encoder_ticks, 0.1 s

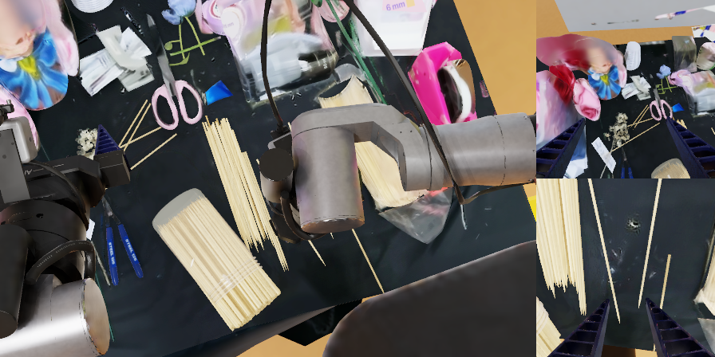R joints -54 -29 67 -97 -52 86 -21, 268 -56 26, 0 1 -100, 11 -99 -1, 46. L joints -8 8 8 -138 15 84 92, 437 216 244, 80 -13 -58, -15 -99 3, 103. Camera 155 60 1009, 20 -7 -98, -35 -94 0
1438,1715,2813,946,1452,3021,1809,46,1961,2137,2135,479,2221,3000,3092,103

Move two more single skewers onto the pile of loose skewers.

1439,1717,2815,953,1454,3017,1806,46,1961,2137,2135,479,2221,3000,3092,103
